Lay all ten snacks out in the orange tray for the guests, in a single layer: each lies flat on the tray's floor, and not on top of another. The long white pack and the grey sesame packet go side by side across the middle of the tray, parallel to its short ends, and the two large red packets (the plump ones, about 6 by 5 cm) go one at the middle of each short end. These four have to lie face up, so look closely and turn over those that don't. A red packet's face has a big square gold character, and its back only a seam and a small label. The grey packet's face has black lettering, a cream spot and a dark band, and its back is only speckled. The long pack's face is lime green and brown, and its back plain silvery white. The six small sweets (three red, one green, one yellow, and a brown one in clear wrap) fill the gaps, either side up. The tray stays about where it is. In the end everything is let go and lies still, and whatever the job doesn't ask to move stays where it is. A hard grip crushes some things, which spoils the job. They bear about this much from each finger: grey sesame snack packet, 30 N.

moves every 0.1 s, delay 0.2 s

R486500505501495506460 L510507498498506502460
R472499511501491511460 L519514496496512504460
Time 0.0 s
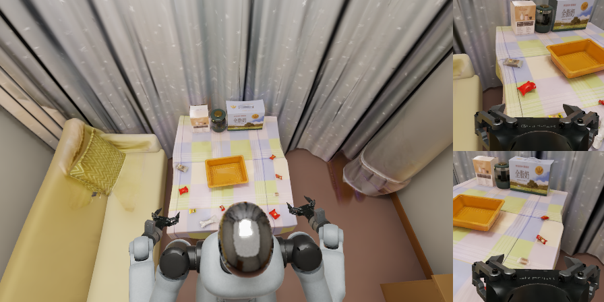C558 R591810364477558578595497530102e593773219 L424814354521560577597495478102e424761208

R458500518502486517460 L531523492493519507460
R447499522502481521478e542513535 L538529490491524509479e438477527
R445501525502480523489e546514544 L543531489490526509491e430477540
R444503524502480523500 L543532488490527510500
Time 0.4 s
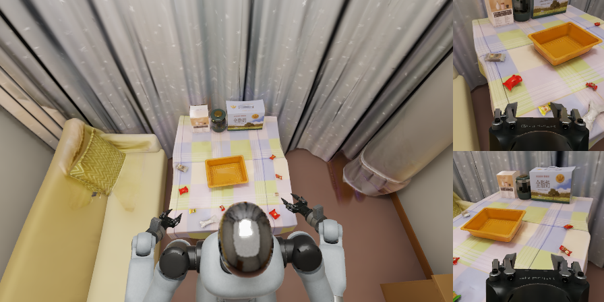C558 R576809369454549574588515545058e598777225 L433821352531568567591500458057e413758213

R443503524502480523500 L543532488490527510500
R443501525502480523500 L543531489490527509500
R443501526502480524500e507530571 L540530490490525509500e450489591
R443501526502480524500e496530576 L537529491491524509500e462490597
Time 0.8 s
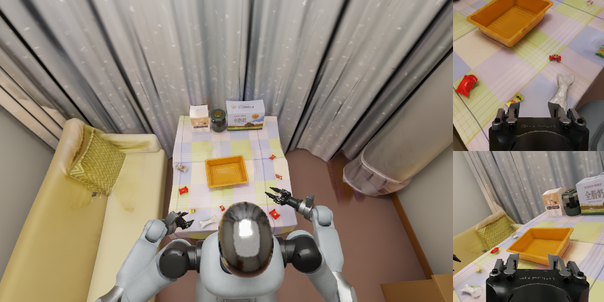C558 R551808377421525556561539569051e610786246 L451834347542581541567503426052e387752235

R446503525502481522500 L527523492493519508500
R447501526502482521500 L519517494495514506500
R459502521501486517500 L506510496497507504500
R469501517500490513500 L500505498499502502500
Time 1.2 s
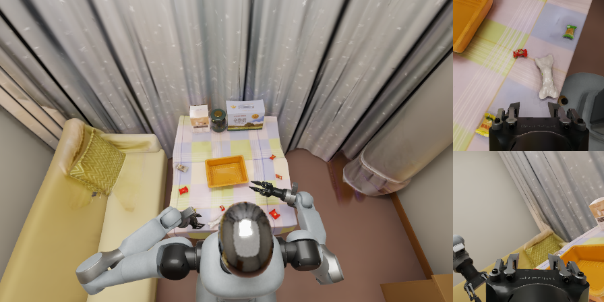C558 R525807387404490527518551584051e606798277 L467845343542589517540499408052e372748270

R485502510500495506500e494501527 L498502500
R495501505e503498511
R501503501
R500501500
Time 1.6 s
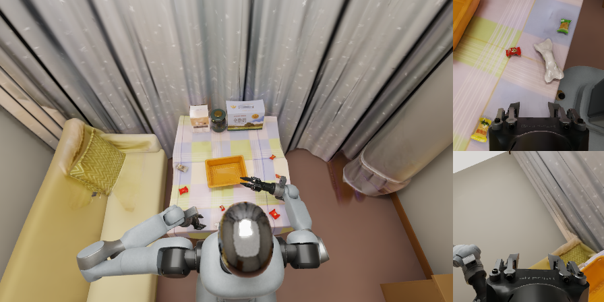C558 R517807391404479519505552585051e599802291 L467846343541590516539499408052e370745278

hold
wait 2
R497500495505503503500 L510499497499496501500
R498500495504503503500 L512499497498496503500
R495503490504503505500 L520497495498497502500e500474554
